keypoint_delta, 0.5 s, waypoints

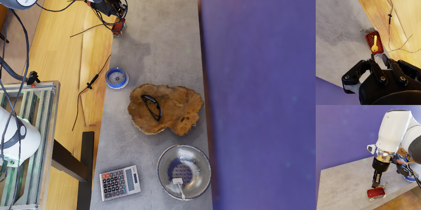R -195 833 923, 7 98 20, -81 -6 59, 32. Camera 937, 0 89 45, 100 0 0

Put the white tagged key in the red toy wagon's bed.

R501502507471498521522502483
